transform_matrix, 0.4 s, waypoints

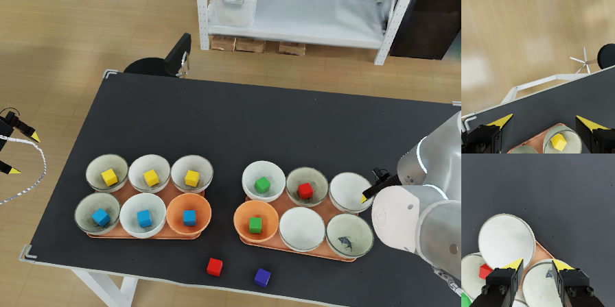R 561 -296 106, 19 16 -97, -74 -63 -25, 35. L 562 553 174, 25 -7 -97, 93 -25 26, 84. Camera 89 -15 940, 57 7 -82, 13 -99 0
right matrix: 0.646 -0.740 0.187 0.561 -0.764 -0.625 0.161 -0.296 -0.002 -0.247 -0.969 0.106; gripper: 0.035
left matrix: 0.262 0.932 0.249 0.562 0.965 -0.253 -0.068 0.553 -0.001 0.258 -0.966 0.174; gripper: 0.084

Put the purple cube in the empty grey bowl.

right matrix: 0.834 -0.545 0.087 0.476 -0.552 -0.828 0.097 -0.177 0.020 -0.129 -0.991 0.119; gripper: 0.048
left matrix: 0.263 0.932 0.249 0.562 0.965 -0.254 -0.069 0.553 -0.002 0.258 -0.966 0.173
